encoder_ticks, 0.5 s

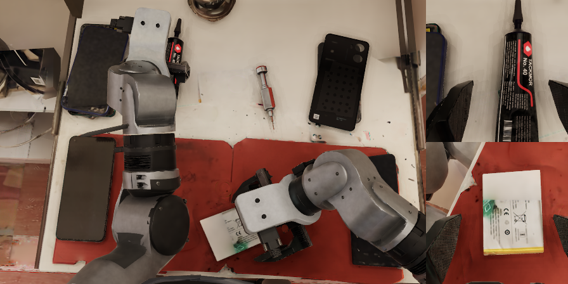R joints -39 -53 41 -23 13 27 73, 172 -48 34, -28 58 -77, 92 39 -4, 81. L joints -70 -14 34 26 62 70 -36, 423 92 39, 60 -8 -80, -12 -99 1, 66. Camera 97 -1 676, 30 1 -95, 4 -100 0
1603,1441,2518,1784,2194,2358,2878,81,1255,1887,2437,2346,2750,2849,1637,66

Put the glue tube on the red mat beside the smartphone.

1585,1462,2533,1808,2181,2334,2871,82,1227,1888,2451,2380,2731,2829,1666,66
